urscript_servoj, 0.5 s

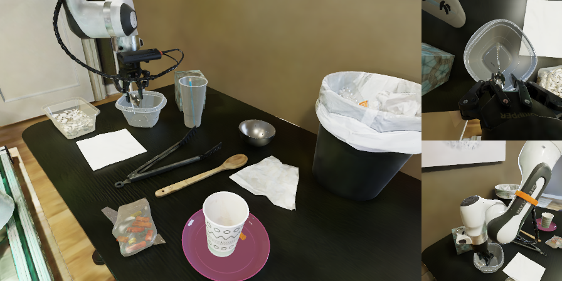R joints 23 41 15 -107 -23 141 -37, 496 357 81, -1 -10 -99, -100 2 1, 47. Camera 119 -489 498, 56 61 -56, 76 -65 5
servoj([0.3946, 0.7116, 0.2555, -1.8653, -0.3950, 2.4522, -0.6456])
rq_move(118)

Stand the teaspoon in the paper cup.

servoj([0.4045, 0.7433, 0.2462, -1.8459, -0.4025, 2.4863, -0.6358])
rq_move(119)
